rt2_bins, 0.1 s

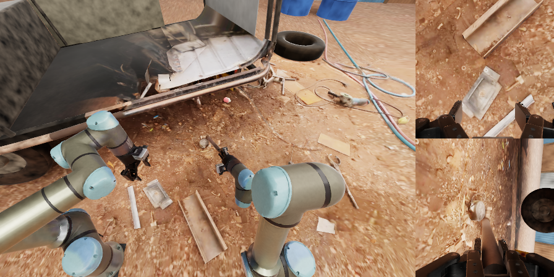R 514 -131 156, 82 32 -47, 43 20 88, 26. L 301 231 292, -5 -18 -98, -97 26 0, 71. Camera -60 -39 972, 64 -2 -77, 1 -100 3

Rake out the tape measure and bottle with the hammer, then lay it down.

0 136 128 129 128 128 128 255 128 128 128 128 128 128 50
